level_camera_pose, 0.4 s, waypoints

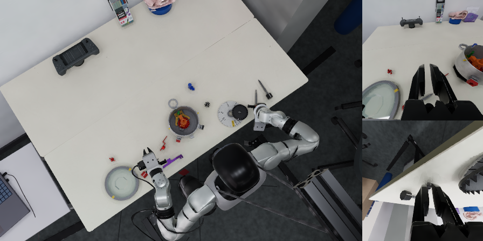R 331 1424 350, 1 90 44, -100 -1 5, 8. L -148 1303 136, -38 42 82, 91 0 42, 10. Camera 1440, -1 98 20, 100 1 0
R583856337501590544400499505008 L463826284462542582591500542010

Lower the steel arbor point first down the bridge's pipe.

R583856337501590544400499505000 L463826284462542582591500542009
